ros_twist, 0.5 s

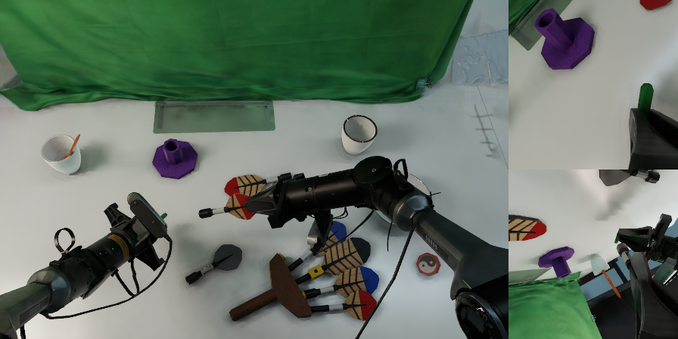R 338 0 154, 10 84 -54, -80 39 45, 2. L 347 200 48, 65 -28 -71, -67 -65 -36, 7. Camera 12 15 824, 51 -2 -86, -1 -100 2

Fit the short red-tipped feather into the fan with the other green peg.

right_twist: {linear: {x: 0.000, y: 0.000, z: 0.000}, angular: {x: 0.00, y: 0.00, z: 0.00}}
right_gripper: {position: 0.000}
left_twist: {linear: {x: -0.005, y: -0.091, z: 0.027}, angular: {x: 0.16, y: -0.31, z: -0.55}}
left_gripper: {position: 0.000}
